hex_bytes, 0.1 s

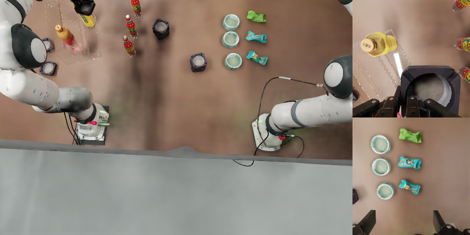R 520 766 680, -1 100 -9, 100 1 -5, 88. L -505 920 755, 0 100 -4, 96 -1 -28, 12. Camera 1210, 0 98 18, 100 0 0

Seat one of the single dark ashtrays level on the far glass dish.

8008008008008008000007FE96281B8018097EEFFF
